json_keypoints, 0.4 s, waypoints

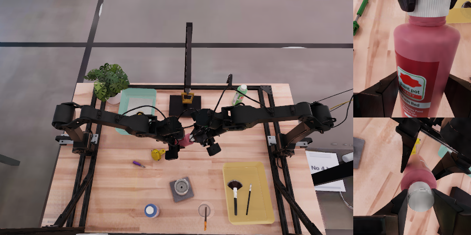R 7 -48 194, 1 57 -82, 86 42 30, 26. L 7 0 130, 2 -64 -77, -100 -1 -2, 47. Camera -296 12 1025, 43 2 -90, 1 -100 -1
{"right": {"points": [5.7, -116.3, 292.4, -12.8, -57.3, 187.0, 26.7, -38.2, 200.8]}, "left": {"points": [4.3, 77.0, 222.7, -26.6, 0.0, 129.7, 40.7, 0.7, 131.1]}}

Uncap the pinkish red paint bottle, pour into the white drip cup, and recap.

{"right": {"points": [7.4, -114.6, 291.3, -8.3, -48.6, 191.0, 23.7, -43.0, 195.0]}, "left": {"points": [4.3, 77.0, 222.7, -20.6, 0.1, 129.8, 34.7, 0.6, 131.0]}}
